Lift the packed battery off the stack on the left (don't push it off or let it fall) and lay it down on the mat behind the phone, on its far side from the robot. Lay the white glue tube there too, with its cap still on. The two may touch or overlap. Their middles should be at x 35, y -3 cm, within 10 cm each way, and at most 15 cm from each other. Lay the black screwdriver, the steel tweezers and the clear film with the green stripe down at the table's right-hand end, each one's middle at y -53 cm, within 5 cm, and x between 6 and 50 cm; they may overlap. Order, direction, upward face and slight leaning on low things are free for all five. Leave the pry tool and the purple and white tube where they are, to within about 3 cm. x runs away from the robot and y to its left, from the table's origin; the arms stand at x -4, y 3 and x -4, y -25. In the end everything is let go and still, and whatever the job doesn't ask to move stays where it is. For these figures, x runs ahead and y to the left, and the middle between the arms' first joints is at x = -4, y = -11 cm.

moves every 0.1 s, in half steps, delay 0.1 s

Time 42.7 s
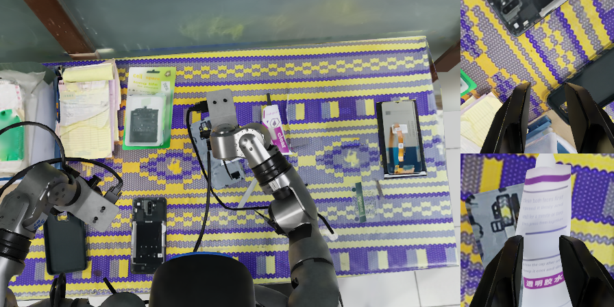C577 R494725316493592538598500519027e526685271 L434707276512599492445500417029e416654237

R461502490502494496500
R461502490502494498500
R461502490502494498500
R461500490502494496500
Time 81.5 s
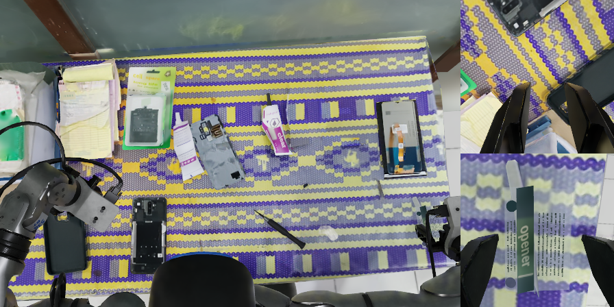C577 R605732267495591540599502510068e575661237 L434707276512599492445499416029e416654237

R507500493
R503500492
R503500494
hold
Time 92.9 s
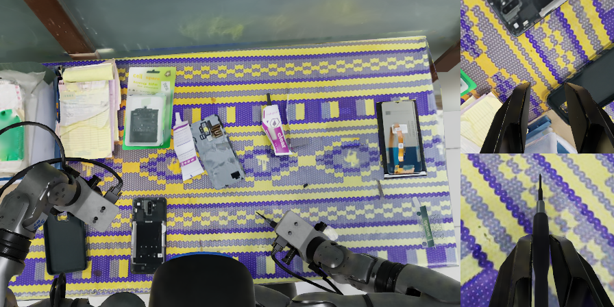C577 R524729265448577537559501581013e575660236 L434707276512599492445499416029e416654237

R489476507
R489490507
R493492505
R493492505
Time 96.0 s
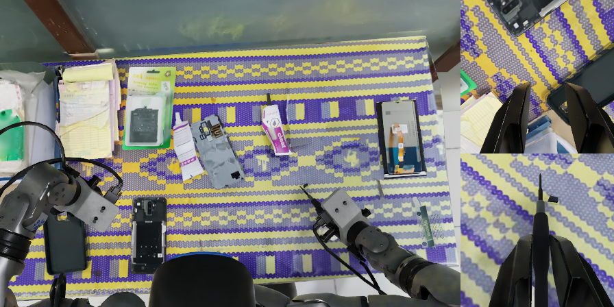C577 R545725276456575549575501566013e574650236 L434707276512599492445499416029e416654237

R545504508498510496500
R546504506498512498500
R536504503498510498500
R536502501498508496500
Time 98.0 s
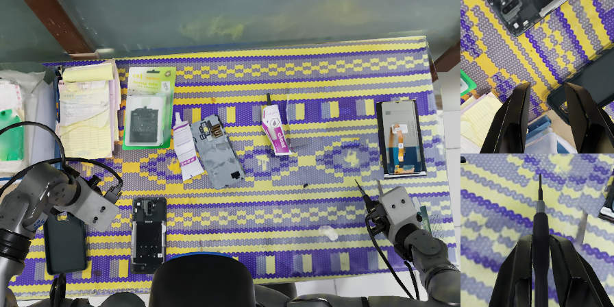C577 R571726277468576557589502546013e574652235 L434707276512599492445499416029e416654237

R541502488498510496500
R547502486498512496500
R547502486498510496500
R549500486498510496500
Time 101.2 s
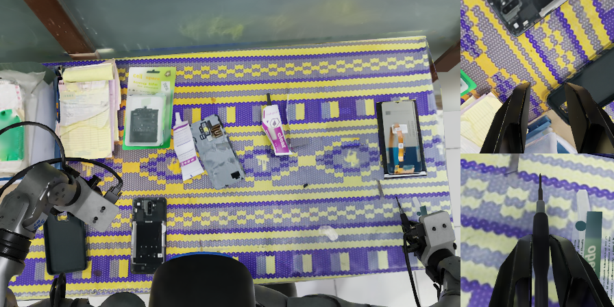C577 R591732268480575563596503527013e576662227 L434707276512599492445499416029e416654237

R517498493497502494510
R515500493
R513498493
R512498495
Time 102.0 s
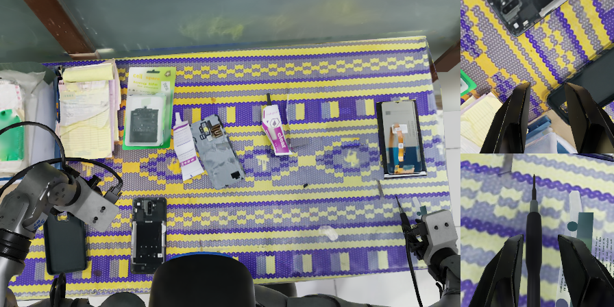C577 R593732268482576562596501527028e576662228 L434707276512599492445499416029e416654237

hold
hold
R500462500
R500424500
R486394499506498503500
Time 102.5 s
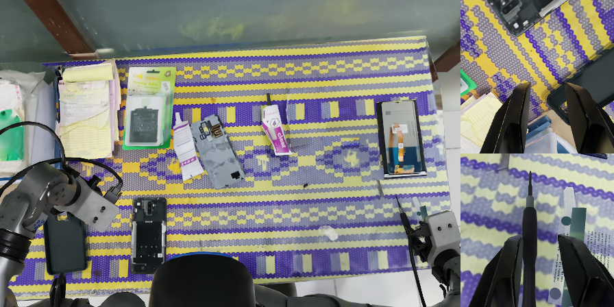C577 R594730267483578561596500527028e576660228 L434707276512599492445499416029e416654237

R479430508509498507500
R483468511511502507500
R493494507508504505500
hold
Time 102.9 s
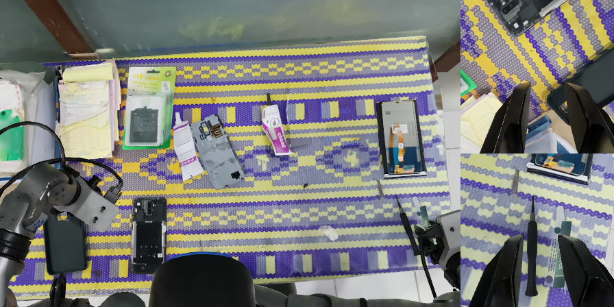C577 R593717267483577562596499528028e573648234 L434707276512599492445499416029e416654237

hold
hold
hold
hold
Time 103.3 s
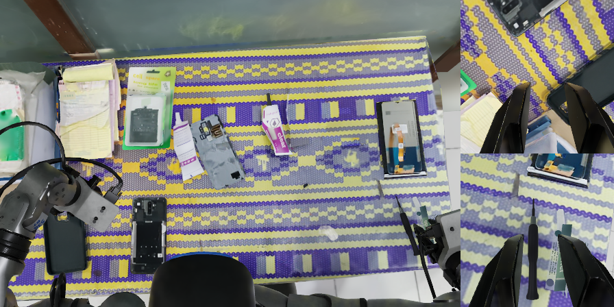C577 R593717267483576563596499528028e573648234 L434707276512599492445499416029e416654237

hold
hold
hold
hold
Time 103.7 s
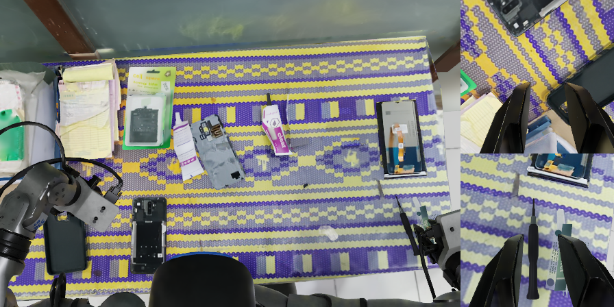C577 R593717267483576563596499527028e573648234 L434707276512599492445499416029e416654237

hold
hold
hold
hold
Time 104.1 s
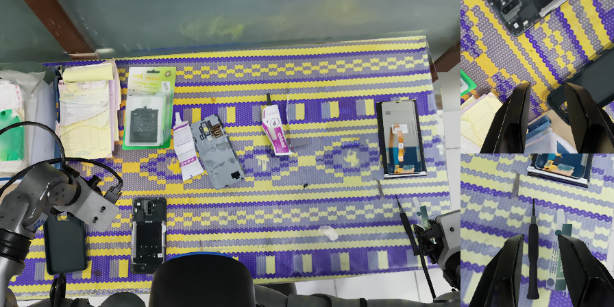C577 R593717267483576563596499527028e573648234 L434707276512599492445499416029e416654237

hold
hold
hold
hold
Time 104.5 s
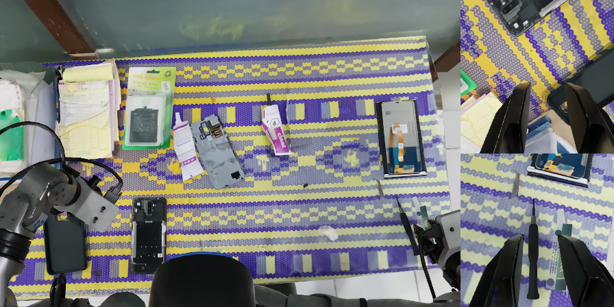C577 R593717267483576563596499527028e573648234 L434707276512599492445499416029e416654237

done
